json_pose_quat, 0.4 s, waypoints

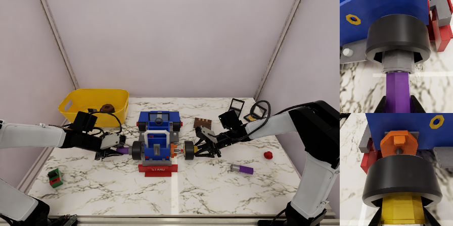R 283 -121 58, -6 87 -49, 100 2 -9, 39. L 278 206 59, 23 -70 -67, -96 -4 -29, 28. Camera -161 -1 647, 76 0 -65, 0 -100 1
{"right": {"position": [0.283, -0.121, 0.058], "rotation": [0.386, -0.621, -0.600, -0.324], "gripper": 0.039}, "left": {"position": [0.278, 0.206, 0.059], "rotation": [0.168, 0.620, -0.673, 0.367], "gripper": 0.028}}

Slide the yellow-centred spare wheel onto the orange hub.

{"right": {"position": [0.283, -0.111, 0.058], "rotation": [0.386, -0.622, -0.601, -0.322], "gripper": 0.000}, "left": {"rotation": [0.168, 0.620, -0.673, 0.368], "gripper": 0.000}}
